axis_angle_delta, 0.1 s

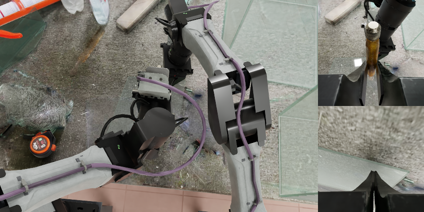R 386 -24 17, -5 22 -97, 12 -97 -23, 0. L 318 -5 160, 97 -9 -22, -7 -99 10, 15. Camera 47 -22 804, 32 3 -95, 9 -100 0

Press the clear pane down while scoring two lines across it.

right position: 0.3 0.0 -3.0; rotation: -0.89 -0.35 0.30 1.5; gripper: 0.0
left position: -4.5 3.9 0.4; rotation: 0.59 0.81 -0.04 17.5; gripper: 0.0
